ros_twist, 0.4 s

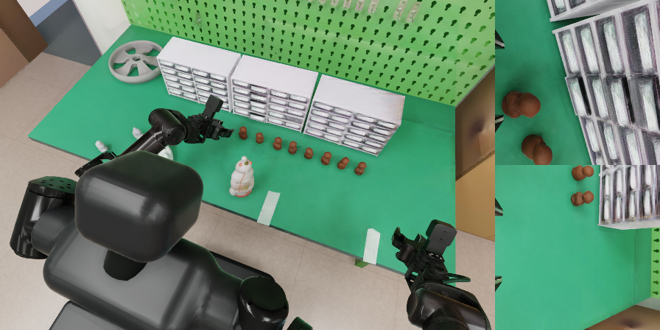R 395 -562 194, 76 2 -64, 3 -100 0, 53. L 614 144 99, 70 -25 -67, -32 -95 2, 57. Camera -16 -218 1040, 46 20 -87, 39 -92 0

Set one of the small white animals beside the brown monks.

right_twist: {linear: {x: 0.000, y: 0.000, z: 0.000}, angular: {x: 0.00, y: 0.00, z: 0.00}}
right_gripper: {position: 0.054}
left_twist: {linear: {x: -0.140, y: 0.221, z: 0.103}, angular: {x: 0.02, y: 0.25, z: 0.83}}
left_gripper: {position: 0.058}
